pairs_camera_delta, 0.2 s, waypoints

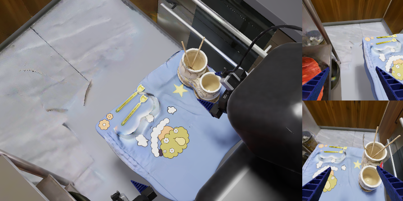R 180 -42 1177, -70 -28 65, 56 -79 26, 103. L -95 277 1109, -50 -43 75, 77 -61 17, 103. Camera 1347, 0 -29 -96

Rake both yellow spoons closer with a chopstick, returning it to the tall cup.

R: position x=+3 y=-8 z=+6 rotation rx=-2.8 ry=+1.0 rz=-0.2 grip=-40
